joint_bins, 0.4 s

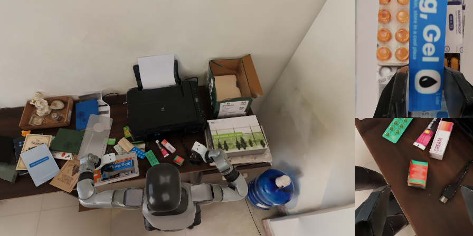R joints -14 -60 -17 -44 46 71 51, 216 -123 152, 31 66 -68, 89 -46 -4, 66. L joints -12 88 -19 21 -27 -11 -78, 207 299 65, 5 -42 -90, -98 -20 4, 28. Camera -158 -34 1131, 52 -3 -85, -6 -100 0

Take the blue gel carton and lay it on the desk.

108 122 155 137 133 118 121 204 78 127 103 141 129 145 96 66
